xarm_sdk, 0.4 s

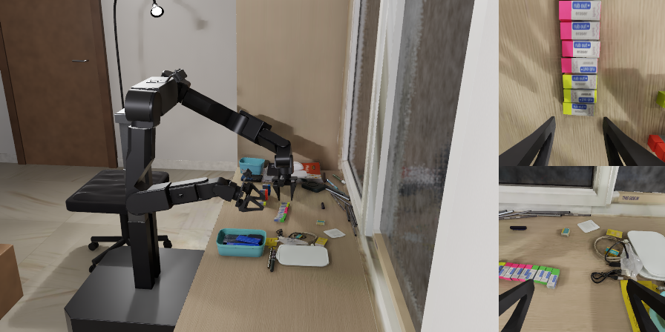R 446 -236 105, 94 -1 -34, 0 -100 3, 99. L 535 -17 28, 7 -19 -98, -99 12 -9, 50. Camera 545 -1772 813, -9 94 -34, 100 9 0
right.set_servo_cartesian([445.6, -236.3, 105.2, 174.4, -70.1, 5.3])
right.set_gripper_position(841)
left.set_servo_cartesian([535.2, -17.2, 28.4, -174.5, -10.2, -97.8])
left.set_gripper_position(423)

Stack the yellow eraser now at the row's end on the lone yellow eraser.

right.set_servo_cartesian([445.6, -238.3, 104.3, 174.5, -70.1, 5.3])
left.set_servo_cartesian([536.6, -25.4, 34.4, -174.0, -10.2, -98.5])
left.set_gripper_position(419)
